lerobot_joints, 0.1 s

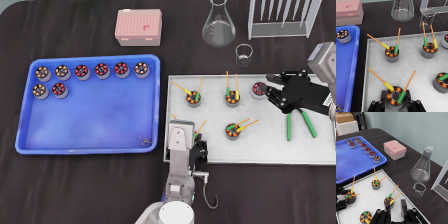R joints 17 50 -27 -103 37 22 32, 491 -111 152, 50 76 -40, 83 -55 0, 21. L joints 10 9 40 -108 -22 32 43, 424 50 19, 84 -7 -54, -9 -100 0, 34. Camera 125 -18 857, 39 13 -91, 5 -99 -12
{"right_j1.pos": 16.6, "right_j2.pos": 50.1, "right_j3.pos": -27.4, "right_j4.pos": -103.0, "right_j5.pos": 37.0, "right_j6.pos": 22.3, "right_j7.pos": 31.9, "right_grip.pos": 29, "left_j1.pos": 9.7, "left_j2.pos": 9.3, "left_j3.pos": 39.9, "left_j4.pos": -107.5, "left_j5.pos": -22.0, "left_j6.pos": 32.1, "left_j7.pos": 43.4, "left_grip.pos": 47}

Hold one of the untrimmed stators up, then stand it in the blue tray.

{"right_j1.pos": 16.6, "right_j2.pos": 50.1, "right_j3.pos": -27.4, "right_j4.pos": -103.0, "right_j5.pos": 37.0, "right_j6.pos": 22.3, "right_j7.pos": 31.9, "right_grip.pos": 28, "left_j1.pos": 9.6, "left_j2.pos": 9.2, "left_j3.pos": 39.8, "left_j4.pos": -107.5, "left_j5.pos": -22.3, "left_j6.pos": 31.8, "left_j7.pos": 43.1, "left_grip.pos": 0}
